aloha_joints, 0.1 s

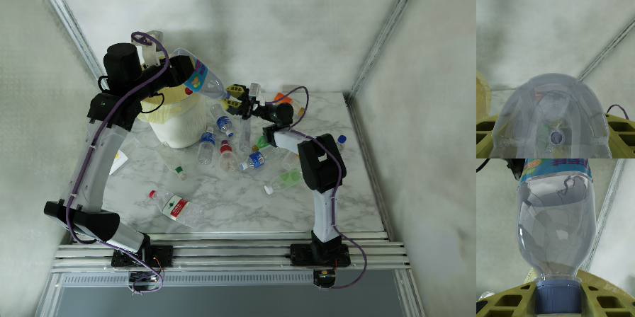R joints 25 120 80 81 -54 16, 420 16 355, 11 92 38, 92 -23 31, 29. L joints -15 86 108 -32 19 -27, 406 123 495, 79 -59 -17, -45 -74 50, 46. Camera -168 -10 963, 51 -2 -86, -1 -100 1
[-0.269, 1.509, 1.884, -0.551, 0.335, -0.467, 0.50, 0.434, 2.102, 1.391, 1.421, -0.945, 0.284, 0.31]

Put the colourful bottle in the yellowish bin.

[-0.269, 1.509, 1.884, -0.551, 0.335, -0.467, 0.02, 0.434, 2.102, 1.391, 1.421, -0.945, 0.284, 0.66]
